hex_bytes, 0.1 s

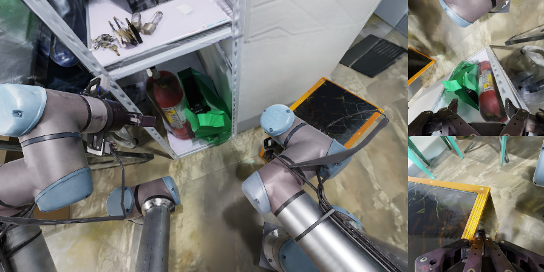R 273 652 219, 49 87 2, -48 30 -83, 0. L -254 443 281, 15 87 47, -96 1 29, 88. Camera 1048, -12 90 42, 99 14 0

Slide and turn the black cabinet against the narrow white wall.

81B7D281C7FB80E814FFD800800800800800800000
